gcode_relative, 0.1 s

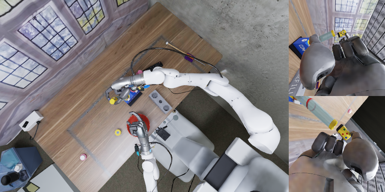R 595 113 316, -23 81 -54, -97 -14 20, 28, tips -47 -143 236, -46 -183 236, -17 -140 135, 2 -140 134, 18 -144 125. L 475 131 216, 96 26 -13, 28 -65 71, 68, tips -70 126 230, -68 206 229, -28 144 137, -6 147 132, 11 152 128. Camera 395 82 1123, 11 -13 -98, -74 -68 0

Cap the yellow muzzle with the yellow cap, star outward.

T1 G91 G1 X3.0 Y4.6 Z0.2 A-0.6 B-1.6 C0.4 S0.0
T2 G91 G1 X0.3 Y7.4 Z-7.4 A-1.7 B3.6 C1.2 S70.3
